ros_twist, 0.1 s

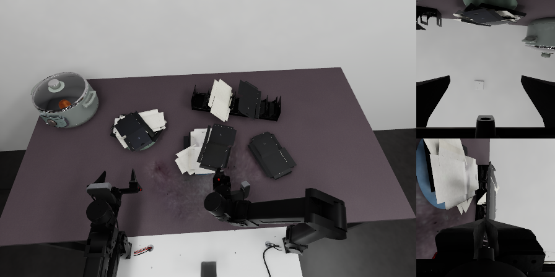R 254 -52 152, 96 6 -26, 26 1 97, 1. L 243 319 183, 99 0 -14, -1 100 -9, 106. Camera -97 -3 986, 51 -1 -86, -3 -100 -1

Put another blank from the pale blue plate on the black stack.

right_twist: {linear: {x: 0.020, y: -0.052, z: 0.029}, angular: {x: 0.02, y: 0.01, z: 0.04}}
right_gripper: {position: 0.000}
left_twist: {linear: {x: 0.000, y: 0.000, z: 0.000}, angular: {x: 0.00, y: 0.00, z: 0.00}}
left_gripper: {position: 0.106}
